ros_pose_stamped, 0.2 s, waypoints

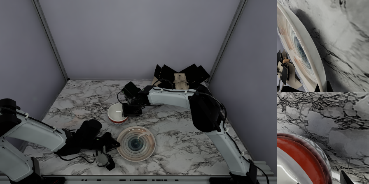R 346 63 44, 25 41 -88, 30 -90 -33, 44. L 173 99 22, 27 -72 -64, -12 63 -77, 8. Camera -173 5 657, 76 -1 -65, 0 -100 1
right_pose: {position: {x: 0.3458, y: 0.0631, z: 0.0439}, orientation: {x: -0.961, y: -0.123, z: -0.156, w: 0.192}}
right_gripper: {position: 0.0440}
left_pose: {position: {x: 0.1727, y: 0.0993, z: 0.0219}, orientation: {x: -0.113, y: 0.898, z: -0.415, w: 0.098}}
left_gripper: {position: 0.0076}

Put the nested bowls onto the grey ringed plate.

right_pose: {position: {x: 0.3504, y: 0.0648, z: 0.0501}, orientation: {x: -0.958, y: -0.126, z: -0.166, w: 0.195}}
right_gripper: {position: 0.0452}
left_pose: {position: {x: 0.1708, y: 0.1041, z: 0.0158}, orientation: {x: -0.114, y: 0.895, z: -0.420, w: 0.099}}
left_gripper: {position: 0.0000}
